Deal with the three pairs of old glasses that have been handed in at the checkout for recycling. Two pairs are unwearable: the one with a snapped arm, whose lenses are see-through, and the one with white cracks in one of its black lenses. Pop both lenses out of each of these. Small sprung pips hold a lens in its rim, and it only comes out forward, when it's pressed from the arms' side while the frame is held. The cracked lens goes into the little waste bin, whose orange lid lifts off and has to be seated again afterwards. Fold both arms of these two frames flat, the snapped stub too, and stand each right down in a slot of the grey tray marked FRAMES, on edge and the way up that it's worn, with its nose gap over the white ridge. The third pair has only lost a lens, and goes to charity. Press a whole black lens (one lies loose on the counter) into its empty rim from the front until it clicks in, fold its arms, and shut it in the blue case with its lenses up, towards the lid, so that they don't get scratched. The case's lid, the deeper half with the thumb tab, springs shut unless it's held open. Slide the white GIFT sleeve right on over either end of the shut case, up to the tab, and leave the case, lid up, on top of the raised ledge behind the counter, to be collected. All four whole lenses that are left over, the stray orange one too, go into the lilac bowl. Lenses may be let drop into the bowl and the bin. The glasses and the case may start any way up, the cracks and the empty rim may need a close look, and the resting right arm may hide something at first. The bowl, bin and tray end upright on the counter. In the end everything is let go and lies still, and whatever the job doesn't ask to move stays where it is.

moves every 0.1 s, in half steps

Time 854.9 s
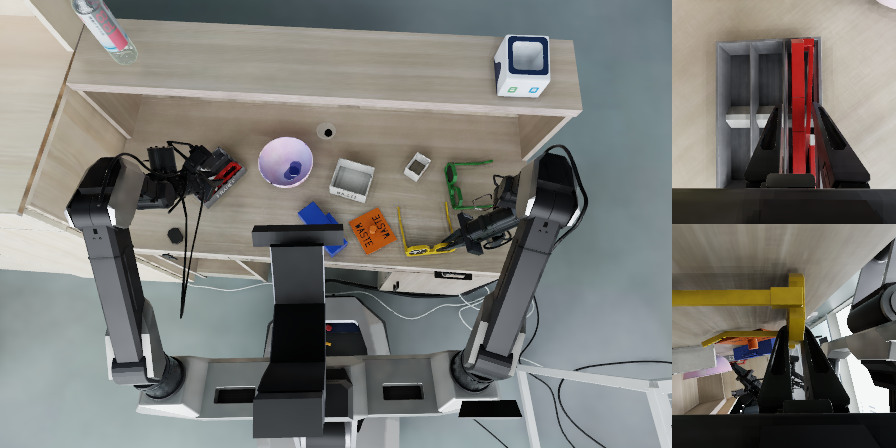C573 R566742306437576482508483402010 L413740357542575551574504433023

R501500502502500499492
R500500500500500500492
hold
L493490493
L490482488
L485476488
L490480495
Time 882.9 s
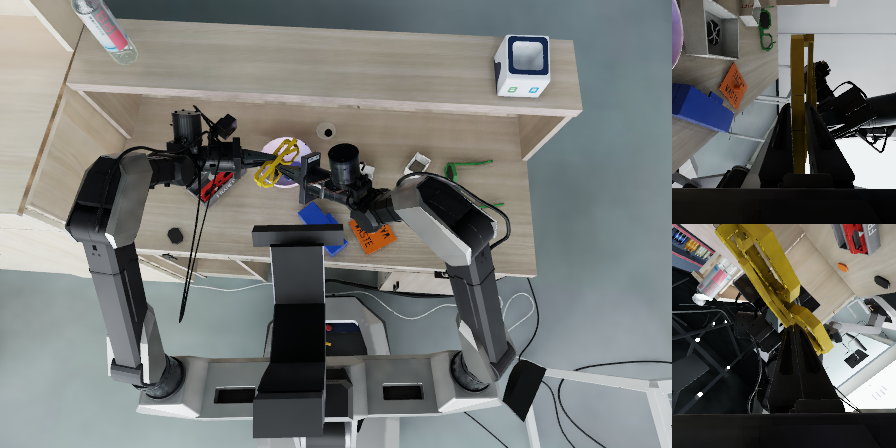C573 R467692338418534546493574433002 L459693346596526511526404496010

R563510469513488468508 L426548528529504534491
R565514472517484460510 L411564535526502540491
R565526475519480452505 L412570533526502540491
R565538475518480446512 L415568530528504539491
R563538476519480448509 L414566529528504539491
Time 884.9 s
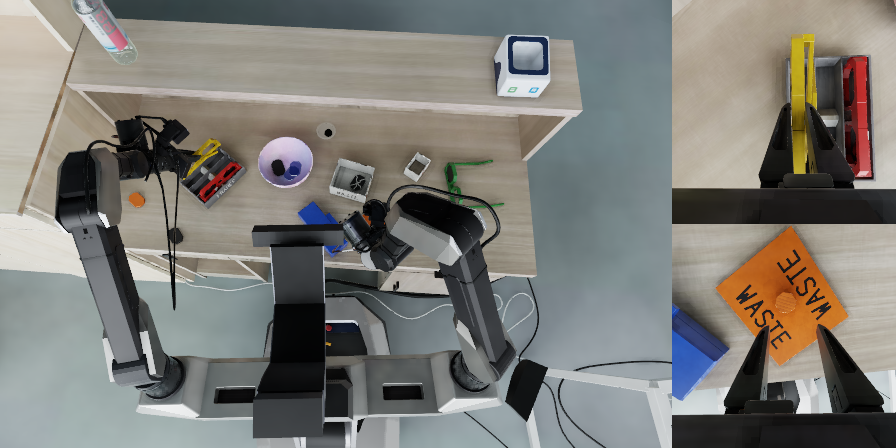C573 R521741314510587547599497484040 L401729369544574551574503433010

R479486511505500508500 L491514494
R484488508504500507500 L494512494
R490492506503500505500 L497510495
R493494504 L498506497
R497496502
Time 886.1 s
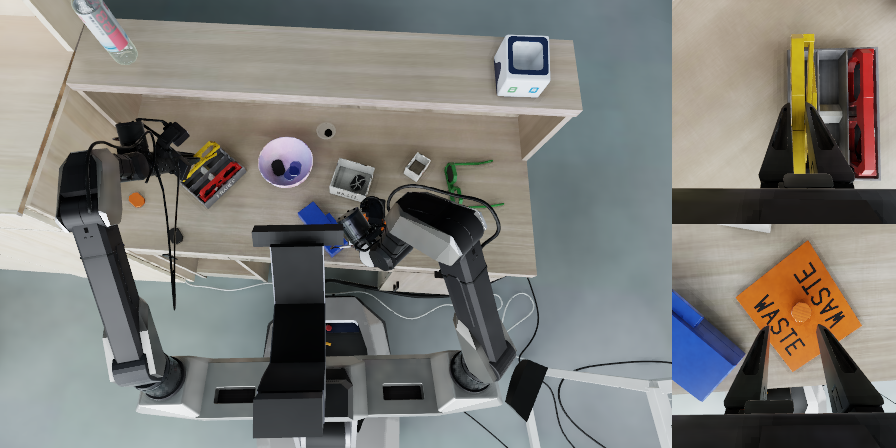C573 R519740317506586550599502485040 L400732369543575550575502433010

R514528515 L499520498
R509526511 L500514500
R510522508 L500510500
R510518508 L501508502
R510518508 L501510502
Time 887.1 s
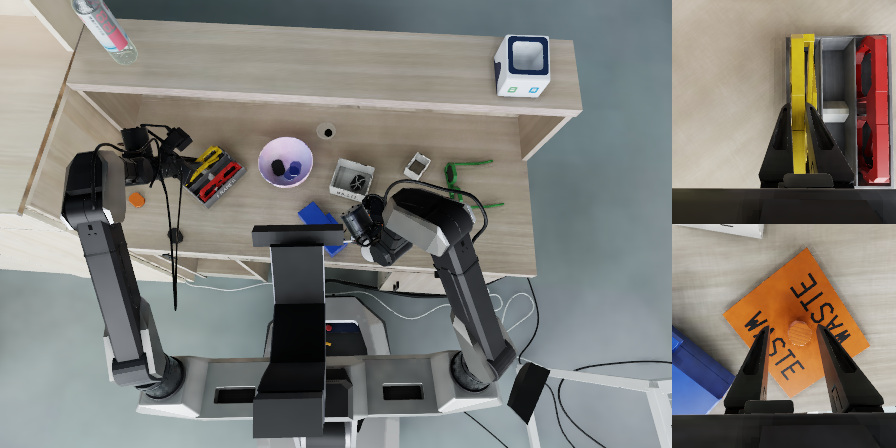C573 R520746320506586550599502485040 L400738368543575550575502434010

R506504501
R506504501
R507504500
R504504500
R504504500
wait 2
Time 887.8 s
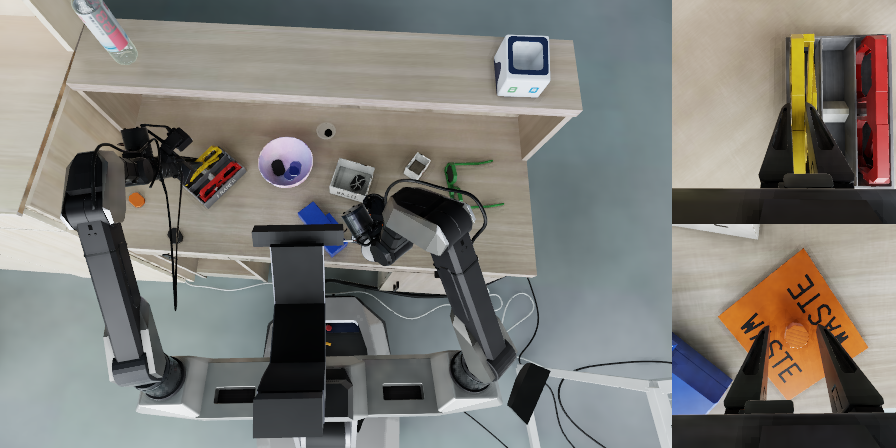C573 R521747320507586550599501484040 L400738368543575550575502433010

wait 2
L501506502
L501512502
L501512502
L500512500
L500512500
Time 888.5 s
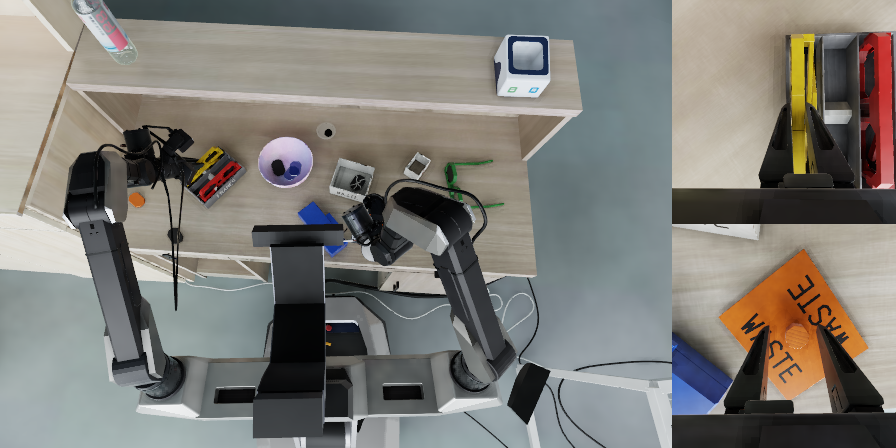C573 R520747321507586550599501484040 L400740369543575550575502433010

L500516500
L500518500
L500514500
L500500500
hold
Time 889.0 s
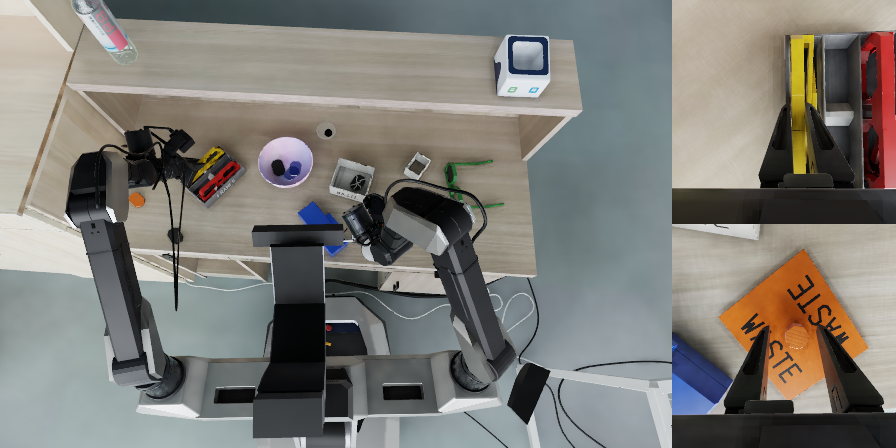C573 R520747321507586550599501484040 L400740369543575551574503433010

hold
hold
R502502499 L500502500500500500515
R506504498 L500500500500500500515
R505504497500498500461 L496492493500500500511
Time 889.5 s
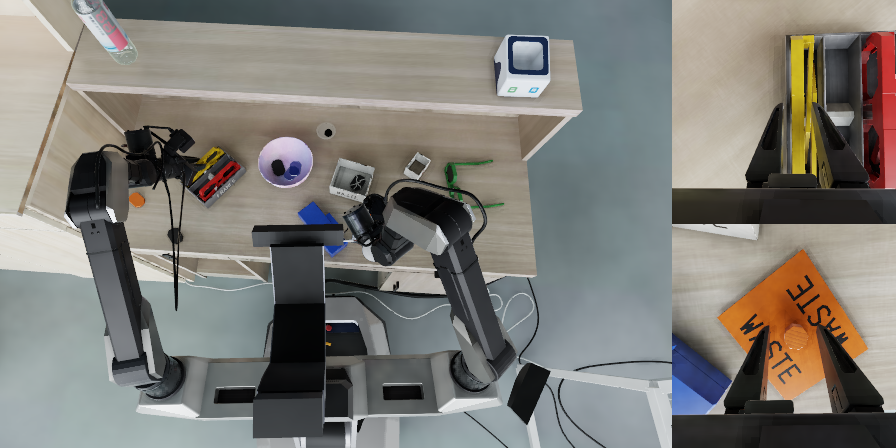C573 R521747321507586550599501485032 L400740369543575551574503433023

R503502498500500500461 L490482488
R500500500500500500476 L472466475497492499500
R500500500500500500482 L457452466496484498500
R500500500500500500482 L443458463489460498509
R500500500500500500483 L436472467482442497509
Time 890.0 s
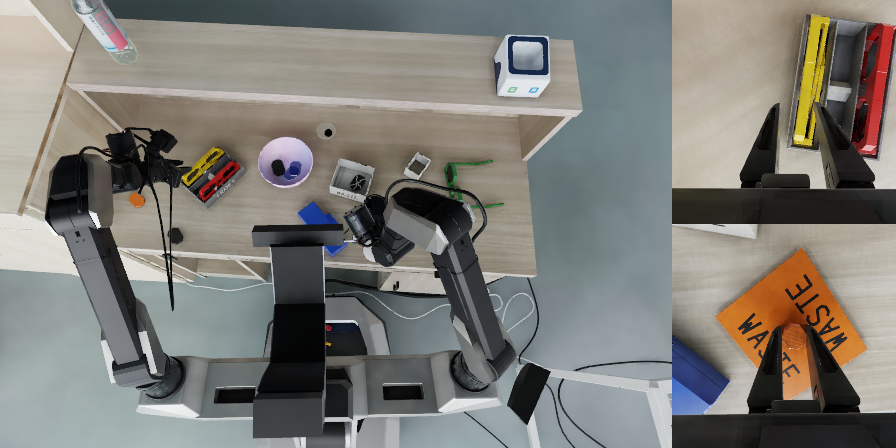C573 R521747320507586550599501485019 L391733363533578553587498450029

L436486467480440498512
L436492467480438498508
L435498465480438498511
L438502466479438497508
L435510465479438497511
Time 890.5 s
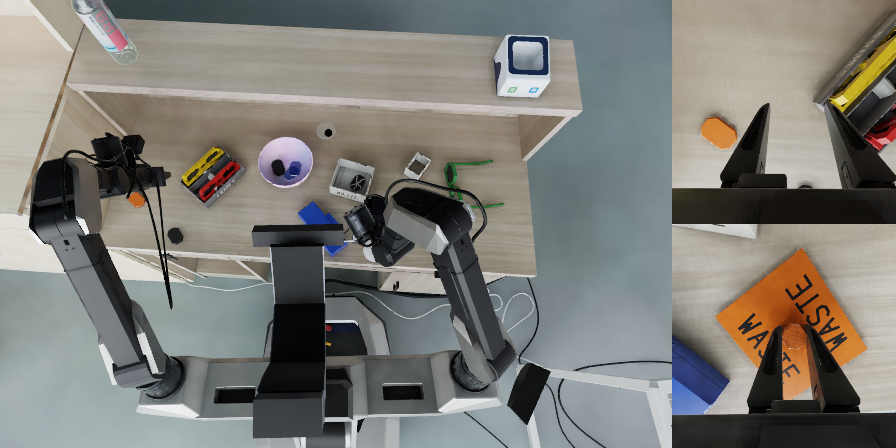C573 R521747320507586550599501485019 L375732355504587549599491507047

L435514468480438498507
L435520468480438498506
L437528469479438497500
L436538467476440496500
L437542469479442497500
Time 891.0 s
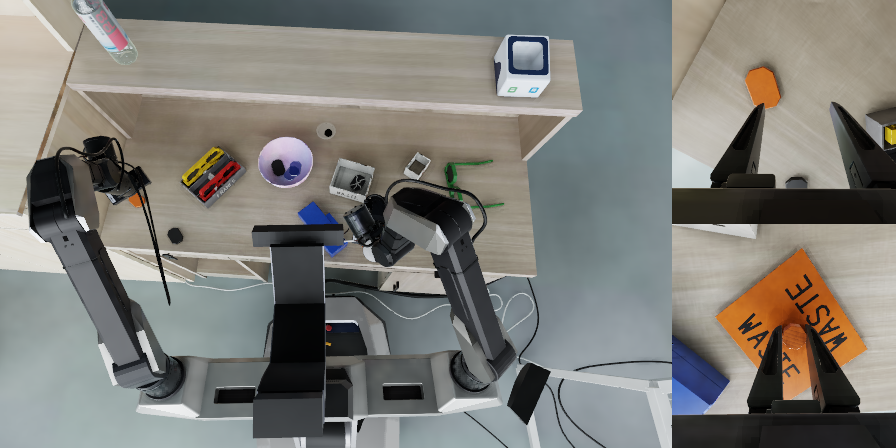C573 R521747320507586550599501485019 L359738347484595528579495561054

L452534476485456498500
L468526483487470499500
L483512492494486499500
L492504498
hold
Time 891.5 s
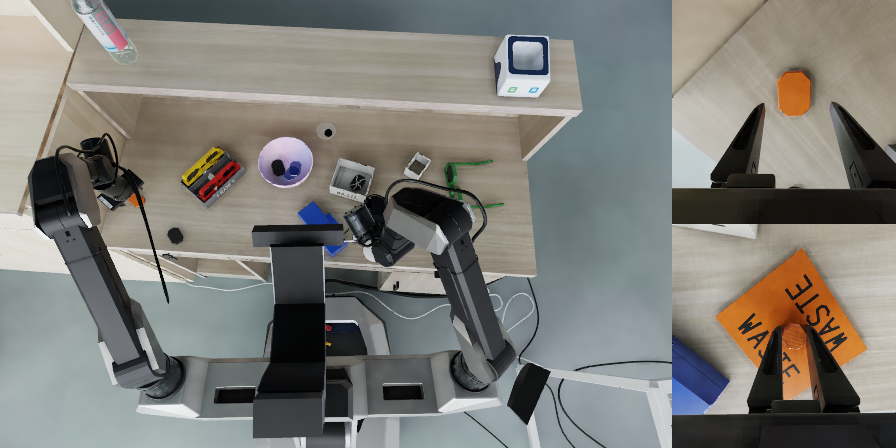C573 R521747320507586550599501485019 L353742345480596519566499575054

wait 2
L499506498
L500512500
L500514500
L500516500
L500514500500498500500
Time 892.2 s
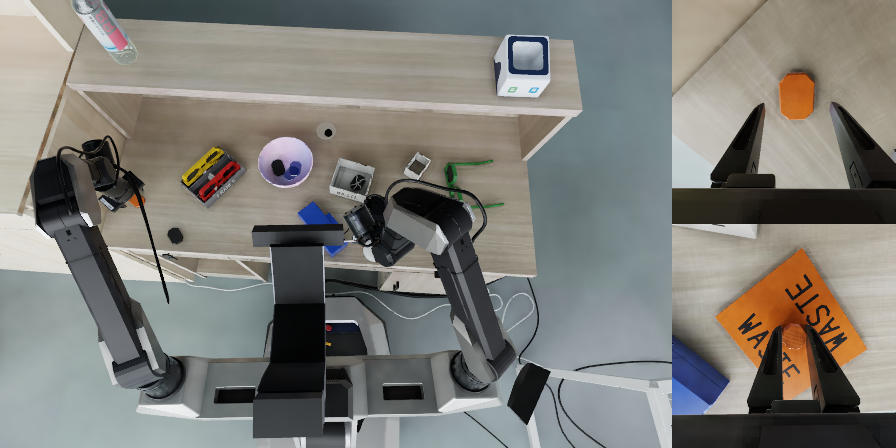C573 R521747320507586550599501485019 L353744344480596518566499575054

L500512500
L501514502
L501516502
L501514502
L501512502
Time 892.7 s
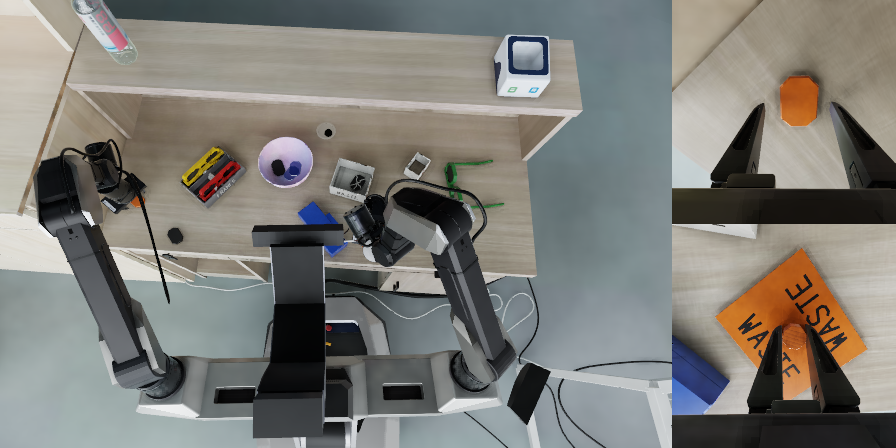C573 R521747320507586550599501485019 L353747344480596518566499575054

L501514502
L501512502500498500500
L501512502
L501512502
L503512501
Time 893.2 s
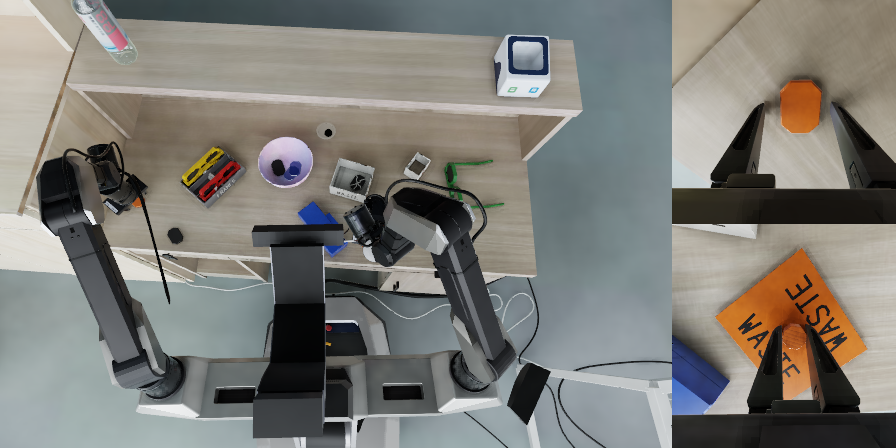C573 R521747320507586550599501485019 L352750344480596518565499576054

L503512501
L504508502
L500500500
hold
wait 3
R500490500 L502502499500500500460
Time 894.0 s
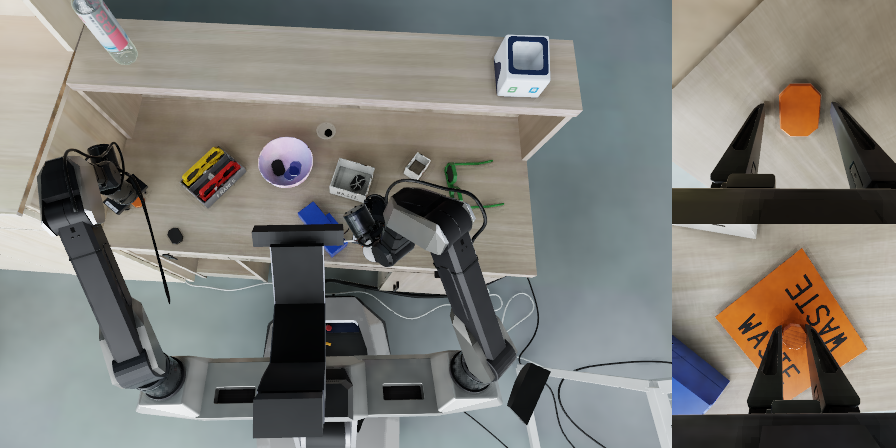C573 R521747320507586550599501485019 L352750345480596518565499576047

R500478500 L500500500500500500460
R502450499500496500490 L501500502500500500460
R501424502501492502490 L500502500500500500468
R499418510505472504490 L500500500500500500468
R498422515505454504490 L500500500500500500468
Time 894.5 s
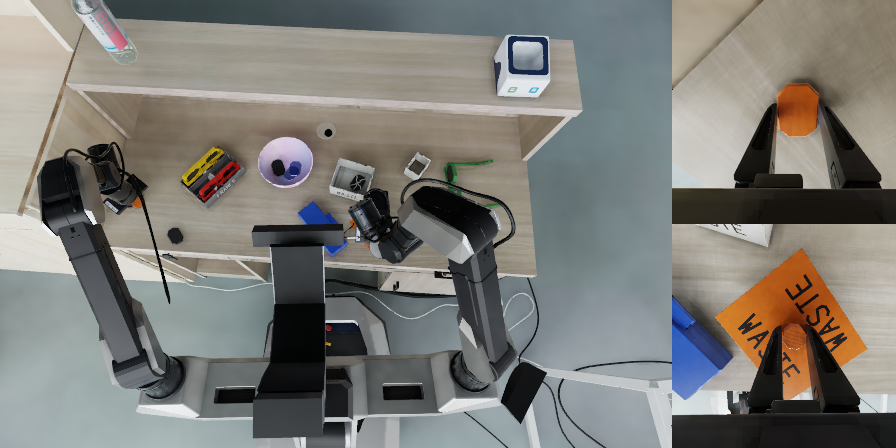C573 R521736320500587549600500502019 L352750345480596518565499576033

R497440533505454504490
R493452552505456504490
R481470574504454502490
R471482592504454502490
R465498601504462502490
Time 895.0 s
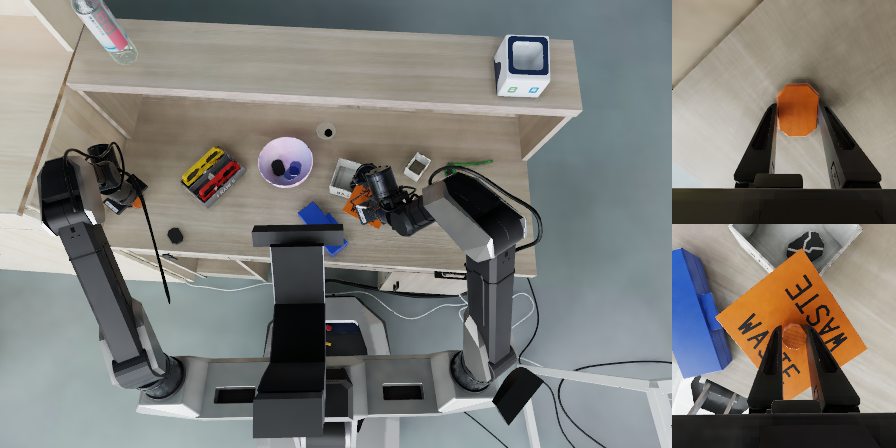C573 R516728335476586545589501545019 L352750345480596518565499576033

R465516598500466500490
R472522572497476499490
R483518551500488500490
R490512521500494500490
R495502508
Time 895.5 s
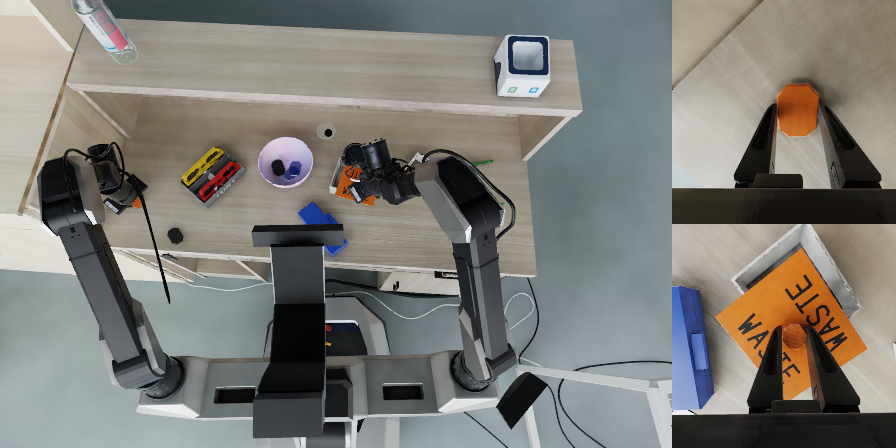C573 R511732348470586541581501559019 L352750345480596518565499576033

hold
R499496503
R499496503
R499496503
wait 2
R498500508 L500488500
R494500516 L500474500
R488506529 L514452503502502499490
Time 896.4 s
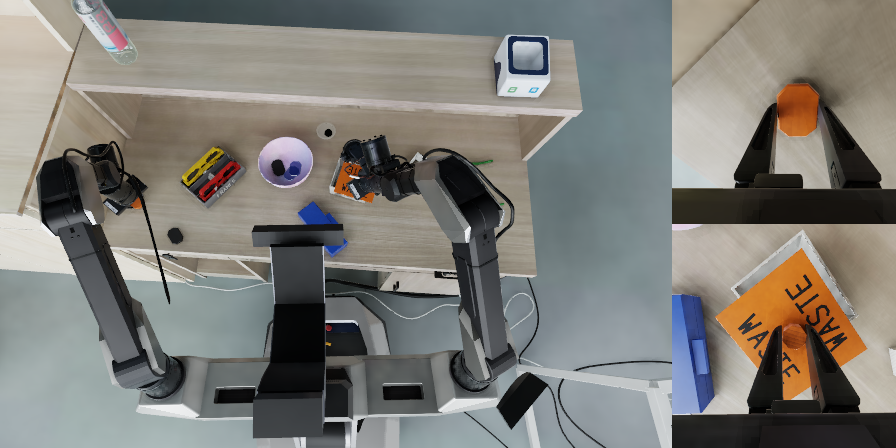C573 R510730351469586542581501559019 L352749344480597517565500576033

R483514537 L525430510506506501490
R488516529 L550438518507514500490
R492514517 L570458520506518498490
R494512509 L577472517506520498490
R495506508 L550484508504512500490
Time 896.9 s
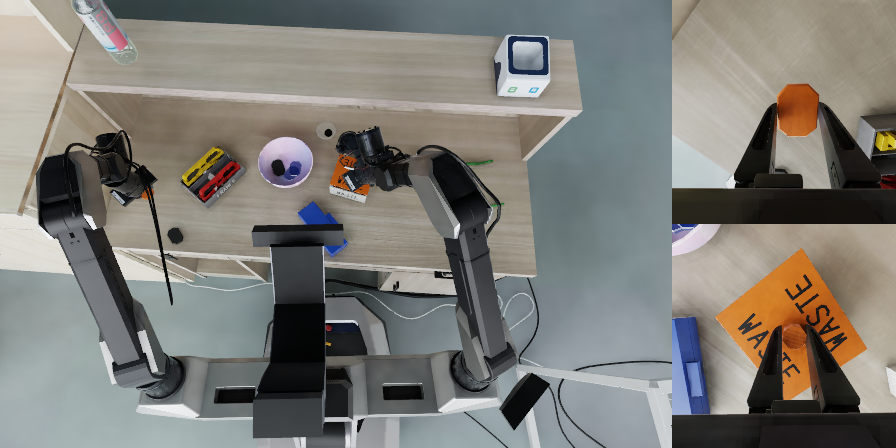C573 R507732356469586541581501559019 L365739347484596523573496569033

R498506501 L550480511504512500490
R499504498 L556478514504516500490
R499504498 L574474519509520499490
R501504497 L552480514507512500490
R499504498 L550482511504512500490
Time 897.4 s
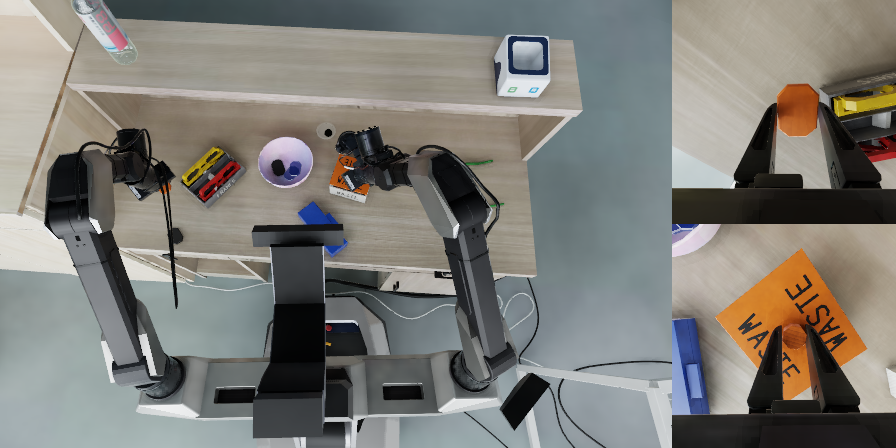C573 R507732356469586541581501559019 L378735350487595528580493560033

L559480515504516500490
L576476518506520498490
L554480513506514498490
L550484511507512500490
L558484513507514500490
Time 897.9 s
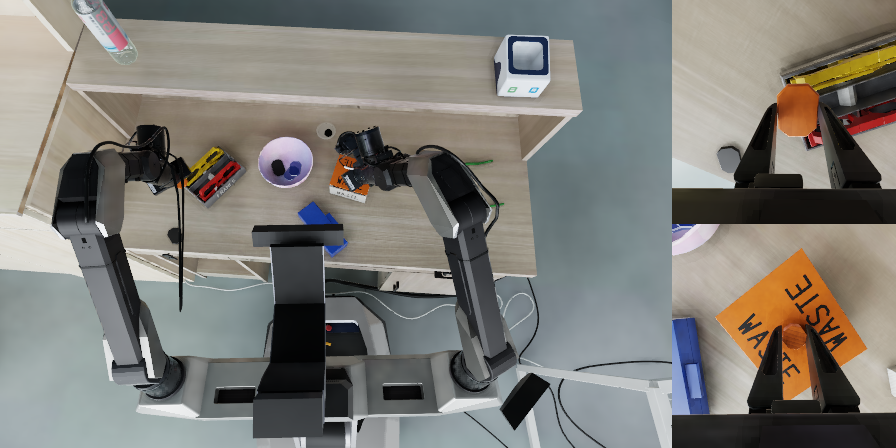C573 R507733356469586541581501559019 L391732352492594533586491550033

L579482516506520498490
L554484513504514500490
L550486515506514498490
L558484517507516500490
L577482517509520499490
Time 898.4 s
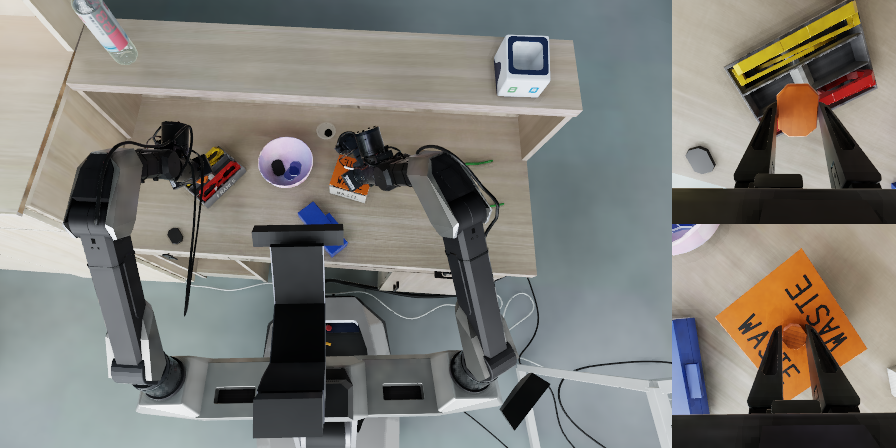C573 R507733356469586541581501559019 L406730355497593537592488537033

L556486514506514498490
L551490513506512498490
L558488517507514500490
L577490517506520498490
L555492512503514498490
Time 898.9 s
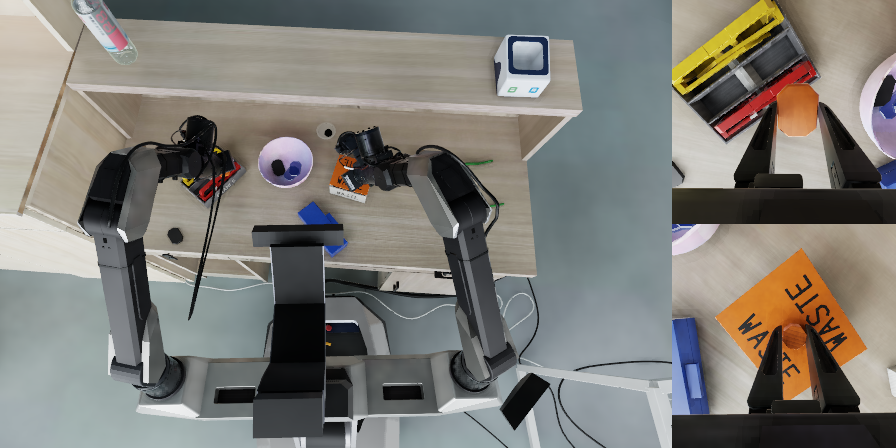C573 R507733356469586541581501559019 L421728359504591541596485524033

L552494512504512500490
L561496513506516498490
L581496515508520497490
L554496511504512500490
L552496512504512500490
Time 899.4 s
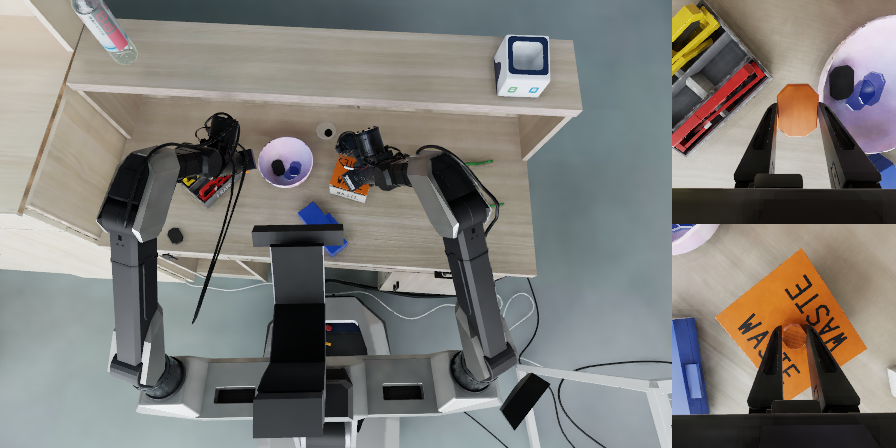C573 R507733356469586541581501559019 L435727361509589544598484512033

L560494516506516498490
L579498516506520498490
L556498509503514498490
L548500508503512498490
L544500510504510500490
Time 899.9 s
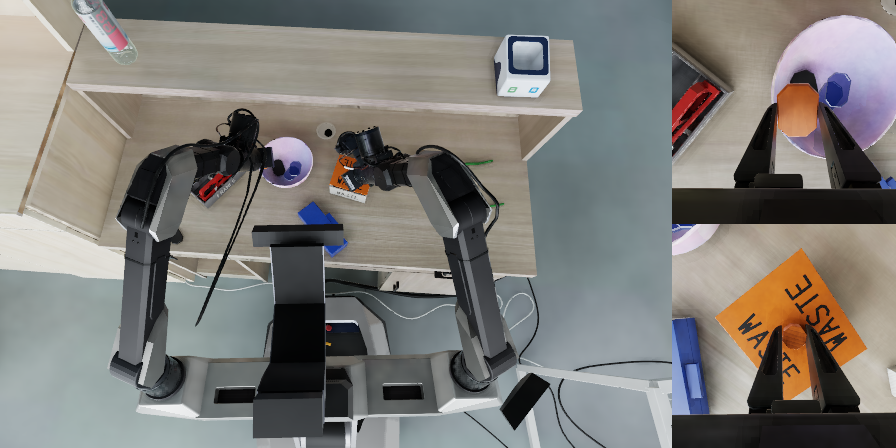C573 R507733356469586541581501559019 L448728365515588546599483500033

L551498510506512498490
L546500506503512498490
L533498507502508499490
L523496507
L521496503502506499490
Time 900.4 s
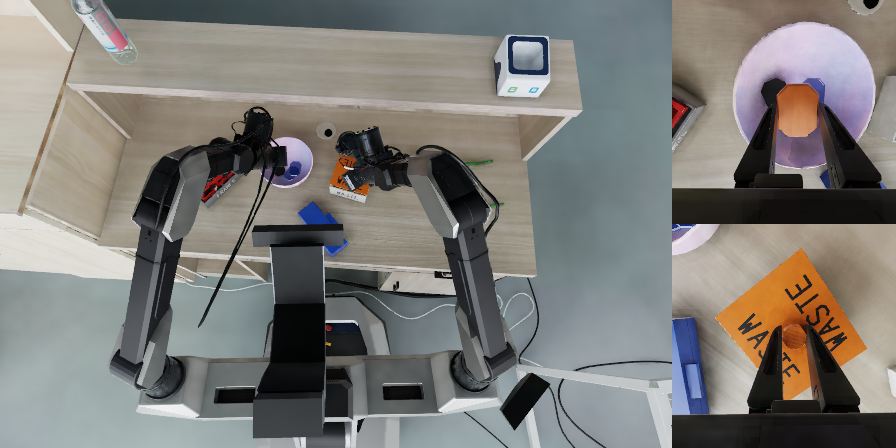C573 R507733356469586541581501559019 L456728366519587546598482493033

L520498502502506499490
L518498503
L521498503502504499490
L519498504503506501490
L517496501
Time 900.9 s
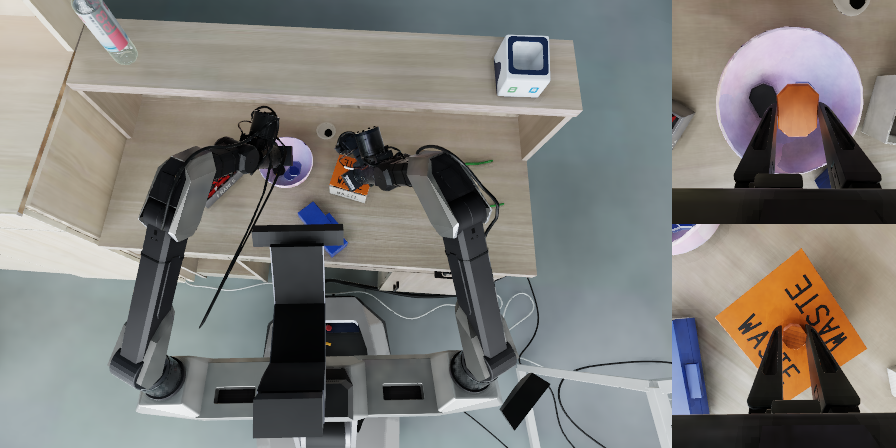C573 R507733356469586541581501559019 L460728367521586546598483489033

L510496501
L506496501
L501496502
hold
hold
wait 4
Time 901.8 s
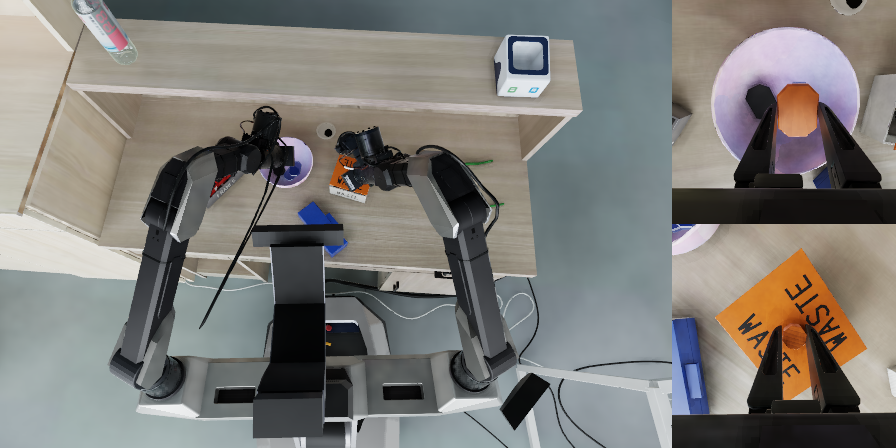C573 R507733356469586541581501559019 L461728367521586546598483489033

R502502499 L502498499502500499523
R502504499 L502500499502500499523
R500508500 L500500500500500500519
R500510500
R500512500
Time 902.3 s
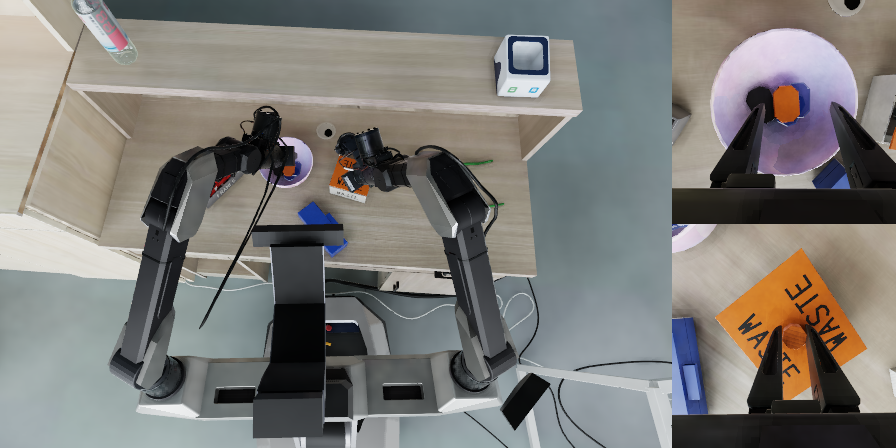C573 R507734356469586541581501559019 L461728367521586547598482488055

R500512500
R501510502
R503510501
R503508501
R503508501
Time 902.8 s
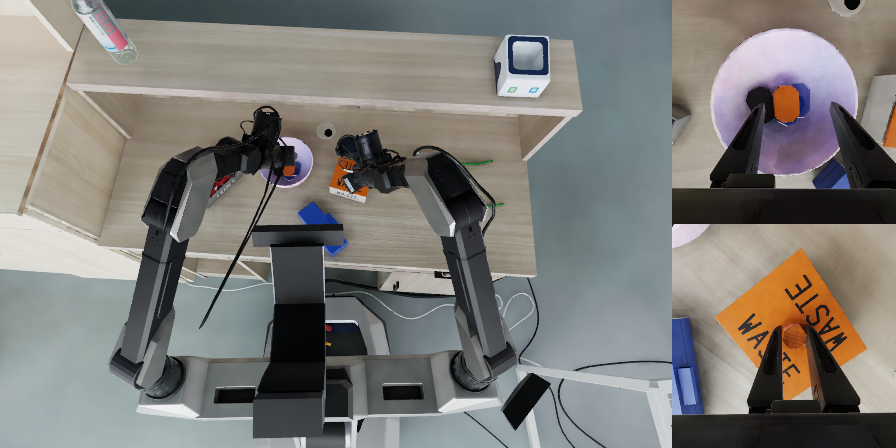C573 R507736356469586541581501559019 L461728367521586547598482488055

R503506501
R503504501
hold
hold
R503502501500500500522
R503502501500500500522
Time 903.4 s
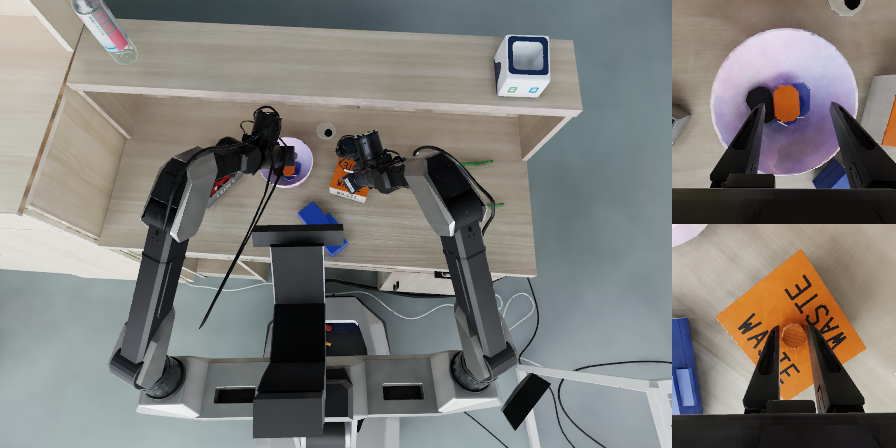C573 R507736356469586541581501559030 L461728367521586547598482488055

R500500500500500500517
R500500500
hold
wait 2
R506480491
R511462481
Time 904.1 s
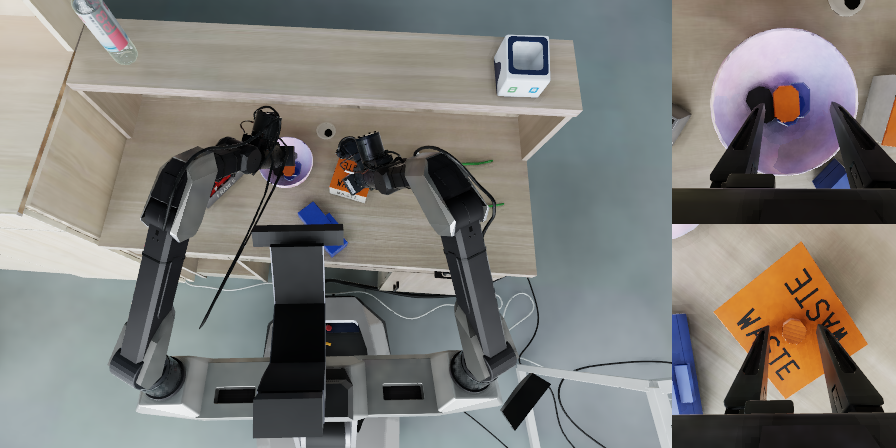C573 R508736355470586540581501559039 L461728367521586547598482488055

R515444479
R516434480
R510456489
R503478498
R500492500
